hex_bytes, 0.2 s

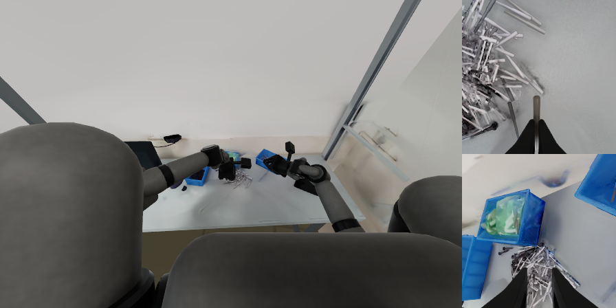R 163 544 478, -53 50 68, 72 69 6, 16. L 3 601 428, 29 96 2, 0 2 -100, 2. Base. Camera 678, 0 71 70, 100 0 0

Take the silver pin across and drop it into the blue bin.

5B970B71B90F8AC80FD0C89784D76283096C79DFD0800800800
